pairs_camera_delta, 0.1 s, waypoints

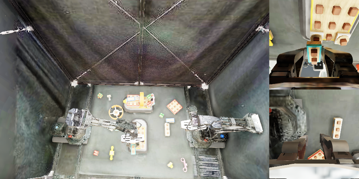R 361 265 1013, 0 45 89, -100 -2 1, 27. L -11 396 1055, 2 72 69, 100 -4 1, 31. Camera 1228, 0 -44 -90

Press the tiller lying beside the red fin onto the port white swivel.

R: position x=-1 y=+1 z=+0 rotation rx=+0.2 ry=+0.0 rz=+0.0 grip=-1 | L: position x=+4 y=-8 z=+1 rotation rx=-0.1 ry=+0.1 rz=-1.2 grip=-31
